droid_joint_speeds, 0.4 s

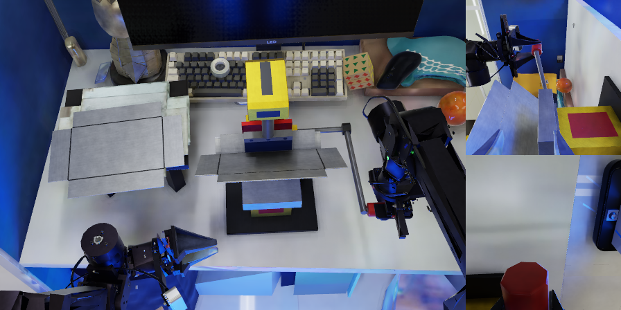R joints 12 120 120 -89 -1 100, 397 -218 150, -3 1 -100, -100 -1 3, 24. L joints -7 108 40 63 76 97, 340 93 152, 13 -99 -1, 0 1 -100, 35. Camera 3 3 1011, 52 5 -85, -2 -100 -7

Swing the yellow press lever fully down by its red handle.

[0.02, -0.02, 0.81, 0.03, 0.17, -0.02, 1.00, 0.00, 0.00, 0.00, 0.00, 0.00, 0.00, 0.60]
